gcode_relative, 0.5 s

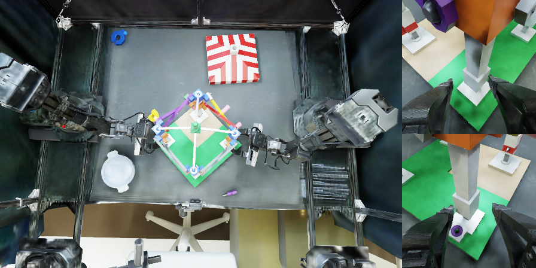R -82 -125 47, 19 91 -38, 98 -21 -1, 47. L -75 120 49, -4 -86 -50, -100 4 0, 47. Camera -218 -22 935, 18 1 -98, 3 -100 0

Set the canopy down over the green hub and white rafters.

T1 G91 G1 X-11.8 Y-52.8 Z35.8 A0.5 B0.0 C0.0 S47.9
T2 G91 G1 X8.1 Y45.0 Z38.5 A2.6 B6.4 C0.6 S48.0
